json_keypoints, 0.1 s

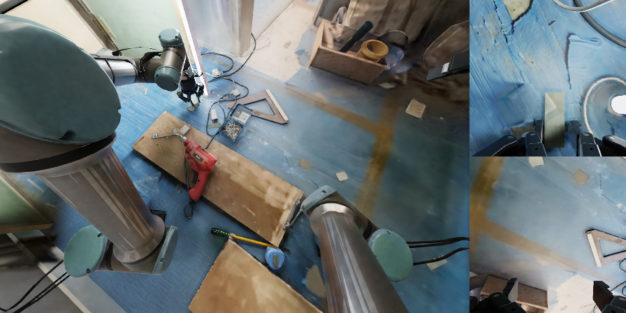R 375 -446 413, 46 3 -89, 3 100 5, 87. L 641 227 18, 1 0 -100, 52 -85 0, 36. Camera 112 1 646, 33 1 -95, 1 -100 -1
{"right": {"points": [319.4, -450.2, 519.8, 373.4, -500.1, 410.8, 376.1, -392.8, 416.0]}, "left": {"points": [640.8, 227.2, 137.7, 655.9, 203.5, 17.8, 626.8, 251.2, 17.7]}}

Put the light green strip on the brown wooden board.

{"left": {"points": [640.6, 229.0, 135.6, 655.0, 206.2, 15.6, 627.2, 251.9, 15.6]}}
